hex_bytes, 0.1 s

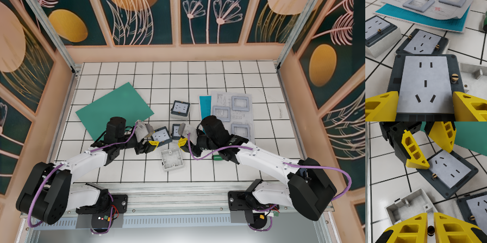R -9 798 344, -81 55 20, 26 3 97, 6. L -125 839 388, 80 48 36, 41 0 -91, 50. Camera 933, 0 87 49, 100 0 0

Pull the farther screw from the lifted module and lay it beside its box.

7BF80380C7FF78A800FBE7EA78E7EC81C8077F3851
